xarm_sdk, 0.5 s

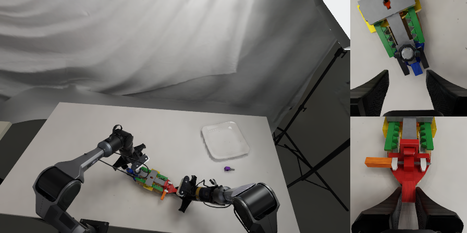R 211 -46 29, 23 69 -68, 95 -31 0, 18. L 294 171 101, -2 -4 -100, -75 66 -1, 54. Camera -70 -37 919, 64 3 -77, 9 -100 3
right.set_servo_cartesian([211.4, -46.3, 29.0, 179.6, -46.9, 72.5])
right.set_gripper_position(153)
left.set_servo_cartesian([293.6, 171.5, 101.3, -179.3, -2.5, -131.2])
left.set_gripper_position(462)

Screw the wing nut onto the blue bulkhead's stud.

right.set_servo_cartesian([214.2, -96.0, 29.7, 180.3, -46.8, 75.1])
right.set_gripper_position(27)
left.set_servo_cartesian([295.2, 172.9, 98.2, -178.2, -11.2, -117.3])
left.set_gripper_position(464)
